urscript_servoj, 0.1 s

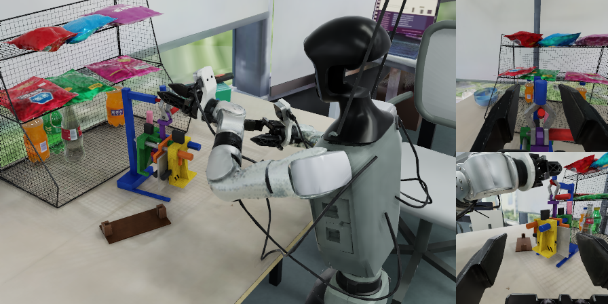R joints -12 -26 -10 1 39 -2 63, 298 -124 152, 55 80 24, 83 -56 -1, 81. L joints -77 17 -51 14 -48 10 70, 437 2 278, 97 14 22, 14 -99 0, 43. Camera -261 819 710, 48 -73 -49, -84 -55 0
servoj([-0.2079, -0.4536, -0.1811, 0.0248, 0.6840, -0.0365, 1.0920]) # right
rq_move(2) # right
servoj([-1.3476, 0.2983, -0.8820, 0.2512, -0.8366, 0.1770, 1.2141]) # left
rq_move(120) # left

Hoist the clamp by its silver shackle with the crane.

rq_move(1) # right
servoj([-1.2743, 0.4070, -0.8964, -0.0695, -0.8960, 0.2813, 1.3060]) # left
rq_move(117) # left
